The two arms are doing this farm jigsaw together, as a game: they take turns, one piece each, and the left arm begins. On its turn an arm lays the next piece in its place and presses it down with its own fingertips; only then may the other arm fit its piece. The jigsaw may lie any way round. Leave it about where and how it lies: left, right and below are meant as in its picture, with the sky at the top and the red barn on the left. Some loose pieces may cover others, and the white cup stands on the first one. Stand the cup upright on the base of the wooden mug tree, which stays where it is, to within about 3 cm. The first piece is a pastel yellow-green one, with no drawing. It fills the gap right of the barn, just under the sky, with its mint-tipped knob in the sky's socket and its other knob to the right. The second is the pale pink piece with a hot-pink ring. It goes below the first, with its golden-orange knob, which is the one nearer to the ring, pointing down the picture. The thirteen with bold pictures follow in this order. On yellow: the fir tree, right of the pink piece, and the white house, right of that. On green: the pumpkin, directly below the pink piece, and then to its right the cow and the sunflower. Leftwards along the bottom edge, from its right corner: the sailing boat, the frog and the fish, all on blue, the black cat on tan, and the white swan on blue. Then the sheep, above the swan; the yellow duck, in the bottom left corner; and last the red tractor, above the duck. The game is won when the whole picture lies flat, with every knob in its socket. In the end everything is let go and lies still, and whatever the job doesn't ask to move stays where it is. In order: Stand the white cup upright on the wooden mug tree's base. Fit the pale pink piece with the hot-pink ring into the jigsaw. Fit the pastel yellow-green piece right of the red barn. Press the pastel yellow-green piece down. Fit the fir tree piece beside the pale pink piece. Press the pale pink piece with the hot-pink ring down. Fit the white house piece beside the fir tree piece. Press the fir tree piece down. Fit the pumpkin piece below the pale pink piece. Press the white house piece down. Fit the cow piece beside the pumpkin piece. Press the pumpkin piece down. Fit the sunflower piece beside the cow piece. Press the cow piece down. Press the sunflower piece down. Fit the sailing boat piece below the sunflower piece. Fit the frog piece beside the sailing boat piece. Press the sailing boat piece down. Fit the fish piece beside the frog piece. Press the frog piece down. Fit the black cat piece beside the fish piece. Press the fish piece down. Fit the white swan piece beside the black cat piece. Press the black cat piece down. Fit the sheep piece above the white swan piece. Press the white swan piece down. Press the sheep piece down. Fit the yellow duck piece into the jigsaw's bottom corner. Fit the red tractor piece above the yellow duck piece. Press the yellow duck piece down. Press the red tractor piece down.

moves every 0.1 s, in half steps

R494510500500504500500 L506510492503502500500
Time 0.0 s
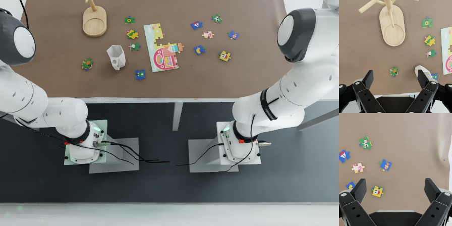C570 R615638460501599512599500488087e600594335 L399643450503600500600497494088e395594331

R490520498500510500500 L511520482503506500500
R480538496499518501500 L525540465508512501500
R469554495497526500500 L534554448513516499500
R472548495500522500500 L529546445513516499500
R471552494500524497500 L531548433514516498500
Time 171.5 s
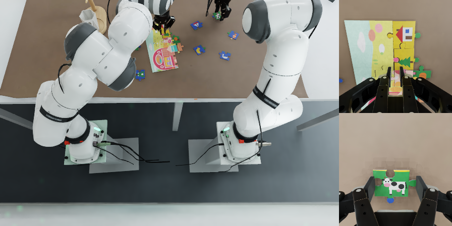C570 R581723480500600500533500405064e589613369 L500721448500600500598500519020e455625340

L567512473
L565512474
L558510478
L557508479
L551508482
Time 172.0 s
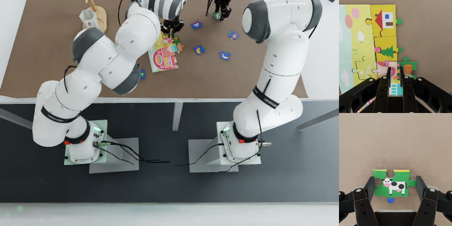C570 R581723480500600500533500405064e589613369 L510723444499600500598501518020e458629339

L546506483
L533504486
L529506488
L525506489
L523506490
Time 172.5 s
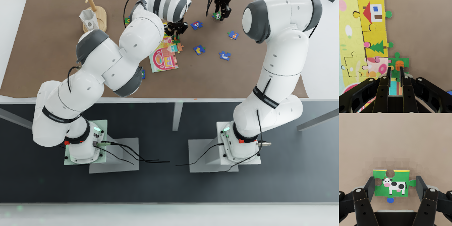C570 R581723480500600500533500405064e589613369 L515724442498600501598502518020e459631339

L519506491
L515506492
L512506495
L510506496
L510506496
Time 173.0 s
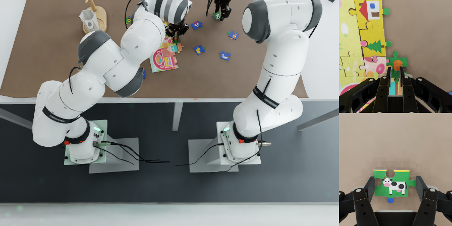C570 R581723480500600500533500405064e589613369 L516726441498600500598502518020e460632339

L510506496
L510506496
L511506498
L511506498
L511506498
L510506499
L510506499
L509506498
L509506498
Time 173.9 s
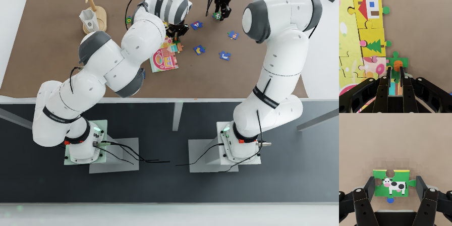C570 R581723480500600500533500405064e589613369 L516726441498600500598502519020e460632339

L509506498
L507506499
L504506499
L501506501
L500506500
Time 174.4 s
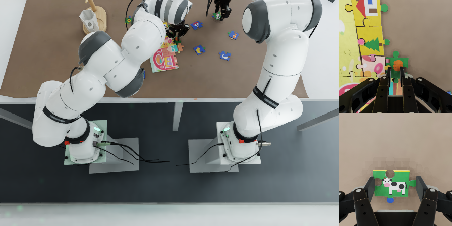C570 R581723480500600500533500405064e589613369 L517727441500600499598500519020e460632339

L500506500
L499504501
L499504501
L497504500
L497504500
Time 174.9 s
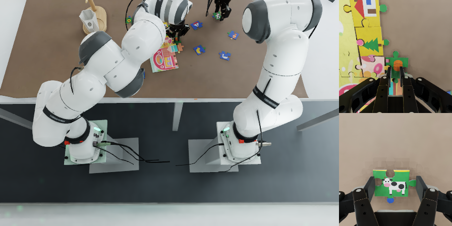C570 R581723480500600500533500405064e589613369 L517727441500600499598500519020e460633339

L497504500
L497504500
L497504500
L496504501
L497504503
L496504504501498501500
L495504507
L494504508
L494504508
L494504508
L494504508
L494504508
L494504508
L494504508
L494504508
L494504508
L494504508
L494504508
L494504508
L494504508
L494504508
L494504508
L492504509
L494504511
L494504511
L492504512
L493504514
L493504514
L493504514
L493504514
L493502514
L493502514
L493504514
L493502514
L492502512
L494504511
L494504511
L494502511
L494502511
L494502511
L494502511
L494502511
L494502511
L494502511
L494502511
L494502511
L492502512
L493502514
L493502514
L493504514
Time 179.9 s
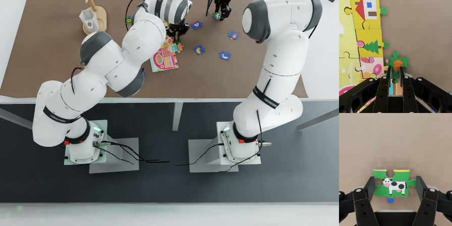C570 R581723480500600500533500405064e589613369 L517727442500600500598500519020e461633339

L494504511
L494504508
L495504507
L496504504
L496504504
L496502504
L496502504
L496502504
L496502504
L496502504
L496502504
L496502504
L496502504
L496502504
L496506501
L497510500
L496512498
L495514497
L493516495
L491520492
L491520492
L491520492
L491520492
L491520492
L491520492
L491520492
L491520492
L491520492
L491520492
L491520492
L491520492
L491520492
L491520492
L493504495
L497490500
L499476501
L499462501
L505456488
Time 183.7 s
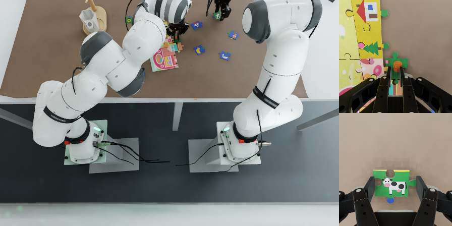C570 R580723480500600500533500405064e589613369 L517726444500600501598500519020e461634339

L512448471
L524452439
L532456416
L525462419496496501500
L517466416493496501500
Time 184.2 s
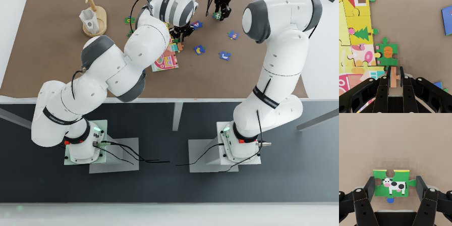C570 R580723480500600500533500405064e589613369 L524724437500600503598500517020e462633335

L506468422493496501500
L502468429494496500500
L495468440493494498500
L495466443493494498500
L493466447493494498500
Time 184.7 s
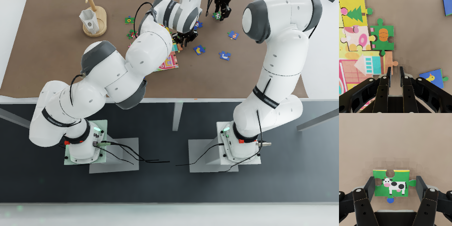C570 R580723480500600500533500405064e589613369 L527724429498600503598501518020e463632329

L496466450493496498500
L495468451495496497500
L494468454495496497500
L493470456495496497500
L491470457495496497500
